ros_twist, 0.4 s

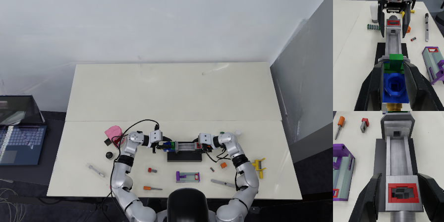R 329 -70 101, 1 81 -59, 100 -1 0, 42. L 333 48 136, -2 -92 -39, -100 1 2, 23. Camera -9 57 1138, 45 0 -89, -2 -100 -1

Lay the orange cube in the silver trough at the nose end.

right_twist: {linear: {x: 0.000, y: 0.000, z: 0.000}, angular: {x: 0.00, y: 0.00, z: 0.00}}
right_gripper: {position: 0.041}
left_twist: {linear: {x: -0.001, y: 0.000, z: -0.001}, angular: {x: 0.00, y: 0.00, z: 0.00}}
left_gripper: {position: 0.023}
